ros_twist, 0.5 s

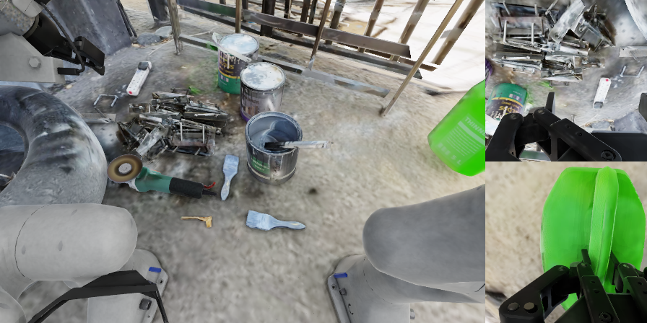R 398 -692 313, 0 0 -100, -38 93 0, 21. L 349 369 392, 47 3 -88, 1 100 4, 88. Camera -97 4 701, 57 2 -82, 3 -100 -1

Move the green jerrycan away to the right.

right_twist: {linear: {x: -0.055, y: 0.089, z: -0.106}, angular: {x: 0.06, y: 0.13, z: -0.04}}
right_gripper: {position: 0.000}
left_twist: {linear: {x: 0.000, y: 0.000, z: 0.000}, angular: {x: 0.00, y: 0.00, z: 0.00}}
left_gripper: {position: 0.088}
